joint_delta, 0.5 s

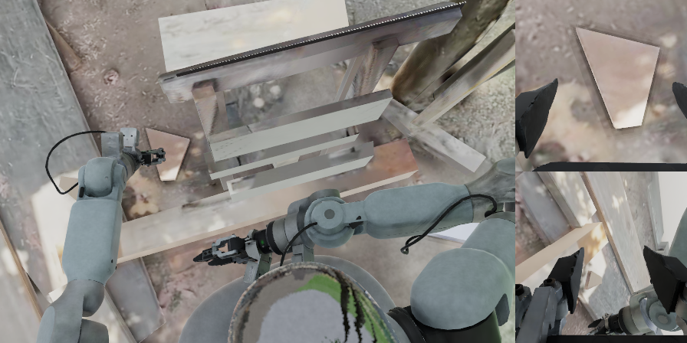R joints -28 37 -50 127 -41 2 -22, 226 104 395, 11 86 -50, 29 46 84, 49. L joints 27 -64 15 -59 -40 41 9, 597 170 137, 40 -28 -87, -42 -90 10, 91. Camera 122 25 1492, 22 -8 -97, -36 -93 0

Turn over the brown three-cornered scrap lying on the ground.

R500500500500500500500501 L356478788535165501259501
